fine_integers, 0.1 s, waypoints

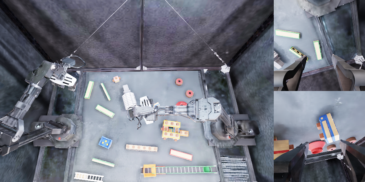R 114 -70 82, 29 -46 -84, 95 23 20, 58. L 189 402 236, 0 0 -100, 34 94 0, 56. Camera -188 18 1056, 40 2 -92, 0 -100 -2
11382,-7035,8157,16536,19848,-2374,5797,18909,40172,23553,5392,30915,50,5616

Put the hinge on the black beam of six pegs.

11479,-7531,9025,18634,19339,-566,5894,18827,40116,23585,5352,30912,77,5634
